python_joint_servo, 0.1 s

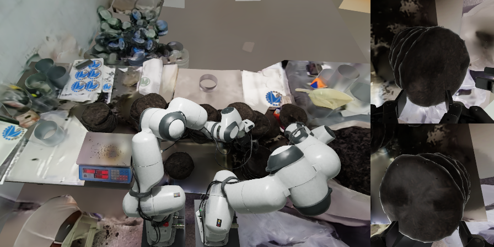R joints -107 26 49 -123 -10 121 -32, 283 -528 255, 0 37 -93, -33 -88 -35, 89. L joints 8 40 -58 -125 -5 155 -19, 328 -382 263, -30 -50 -81, -20 -80 57, 63. Camera -189 16 1408, 53 -1 -85, -1 -100 0
right.servo_j([-1.862, 0.460, 0.861, -2.138, -0.171, 2.104, -0.559])
right.gripper.move(0.089)
left.servo_j([0.139, 0.698, -1.005, -2.174, -0.088, 2.702, -0.333])
left.gripper.move(0.063)

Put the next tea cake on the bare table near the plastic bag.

right.servo_j([-1.847, 0.458, 0.845, -2.144, -0.201, 2.133, -0.540])
right.gripper.move(0.090)
left.servo_j([0.133, 0.703, -0.997, -2.180, -0.091, 2.737, -0.340])
left.gripper.move(0.064)
